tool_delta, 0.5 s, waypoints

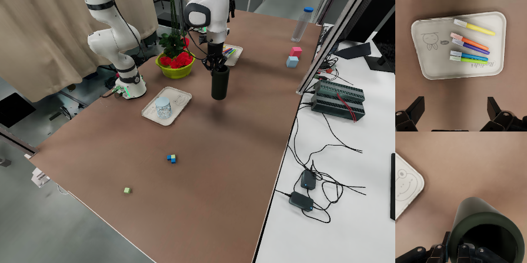R 75 543 783, 0 100 -1, 97 0 26, 15. L 228 498 1349, 23 97 -12, 48 0 88, 88. Camera 765, -2 81 58, 100 2 0

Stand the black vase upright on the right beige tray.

R500497486501501497485 L500500500500500500501
